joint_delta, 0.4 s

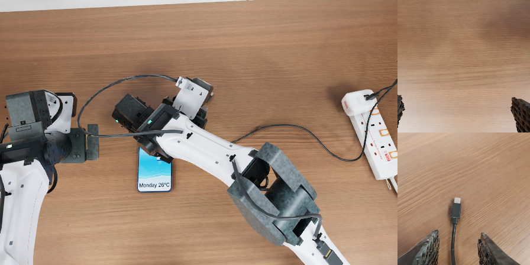R joints 47 139 109 -51 53 79, 428 23 61, 65 -47 -59, -58 -81 1, 31. L joints 8 85 57 -36 4 11, 345 287 114, 44 -2 -90, -5 -100 0, 88. Camera 44 44 906, 35 -2 -93, -6 -100 0

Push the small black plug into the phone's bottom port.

R505554551470541542499 L500500500500500500501
